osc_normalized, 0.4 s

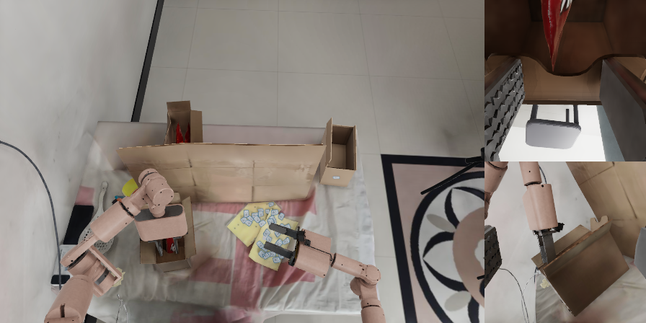R 412 -42 253, 31 95 11, 84 -22 -49, 82. L 388 293 154, -34 -5 -94, 19 -98 -1, 45. Camera 26 38 1398, 49 1 -87, 3 -100 0

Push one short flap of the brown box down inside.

[0.000, 0.000, 0.000, 0.000, 0.000, 0.000, -0.99, 0.013, 0.003, -0.020, 0.000, 0.000, 0.000, -0.09]
